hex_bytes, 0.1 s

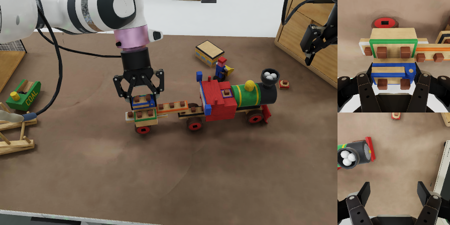R 367 451 494, 1 100 0, 100 -1 -4, 80. L -94 588 484, 9 88 -47, 99 -5 10, 64. Camera 703, -3 79 61, 100 4 0

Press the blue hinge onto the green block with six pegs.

800800800800800800171814803817800800800BAB
